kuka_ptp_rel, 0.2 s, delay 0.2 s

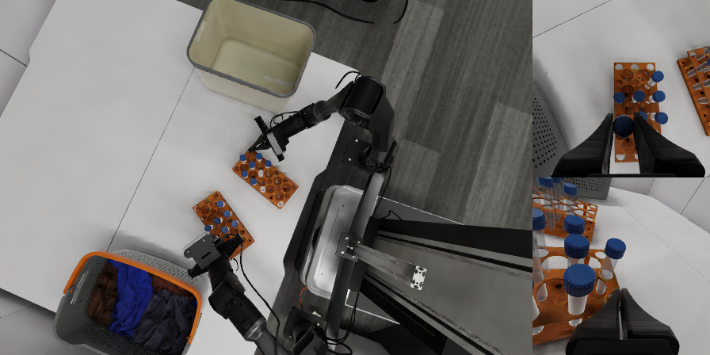R joints -3 115 -37 -58 -57 -4, 384 -178 71, 62 67 -40, 78 -55 28, 0. L joints -23 91 -67 -10 39 16, 372 137 192, 46 -28 -84, -52 -85 0, 20. Camera 270 8 1033, 3 -12 -99, -92 -39 1

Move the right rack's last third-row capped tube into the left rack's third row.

R: PTP_REL {A1 -0.06, A2 0.09, A3 0.12, A4 0.05, A5 -0.12, A6 -0.20}
L: PTP_REL {A1 0.00, A2 0.40, A3 0.95, A4 -0.38, A5 -1.32, A6 0.46}
L: GRIP(7.9)
